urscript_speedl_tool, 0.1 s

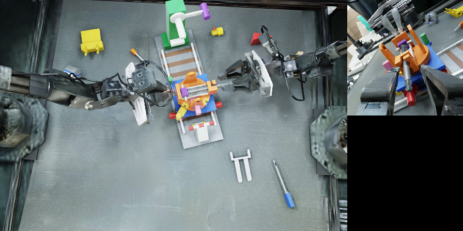R 135 848 306, -98 1 -19, -15 52 84, 30. L -3 834 271, 86 47 20, -24 2 97, 0. Camera 948, 1 97 25, 100 -1 0

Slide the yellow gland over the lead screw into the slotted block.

speedl(in_tool([0.000, 0.000, 0.000, 0.02, 0.00, -1.39]), a=5) # right
rq_move(132) # right
speedl(in_tool([0.000, 0.000, 0.000, 0.00, 0.00, 0.00]), a=5) # left
rq_move(255) # left
